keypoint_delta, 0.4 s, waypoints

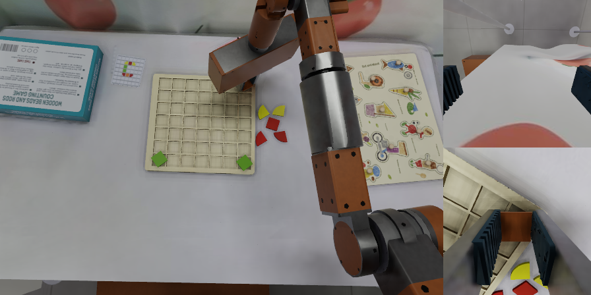R 62 621 296, -4 100 7, 88 0 48, 23. L -571 306 -68, -2 100 -1, 0 1 100, 88. Camera 656, 2 97 24, 100 -2 0

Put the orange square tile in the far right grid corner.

R500505499504501502496501498 L500498502
